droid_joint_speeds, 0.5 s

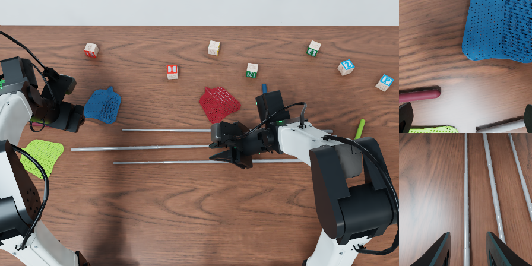R joints 14 109 56 -18 -55 -69, 314 -36 73, -1 84 -55, 100 2 1, 30. L joints 17 110 76 -39 11 31, 409 349 88, 35 -7 -93, -26 -97 -2, 90. Camera 3 -16 893, 41 2 -91, 1 -100 -2

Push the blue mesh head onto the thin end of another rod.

[0.00, 0.00, 0.00, 0.00, 0.00, 0.00, 0.67, -0.26, 0.42, 0.72, -0.49, -0.15, -0.17, 0.00]
